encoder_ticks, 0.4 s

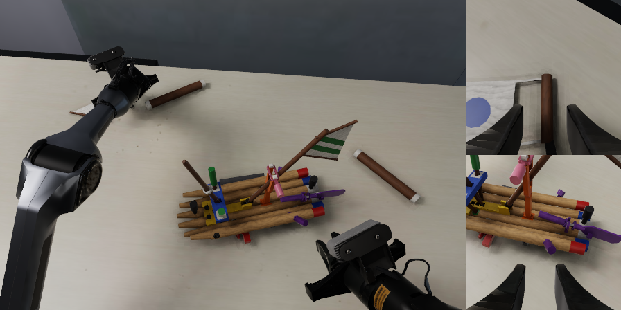R joints 33 53 -11 -76 -5 75, 216 -169 151, 72 41 -56, 50 -87 1, 23. L joints -13 144 -123 34 48 -64, 610 318 42, 52 41 -75, 62 -79 0, 33. Camera -8 -31 734, 55 6 -83, 10 -99 0
2418,2655,1926,1180,1986,2901,23,1901,3691,645,2438,2592,1318,33

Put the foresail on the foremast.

2418,2655,1926,1180,1986,2901,23,1905,3721,627,2444,2575,1311,33
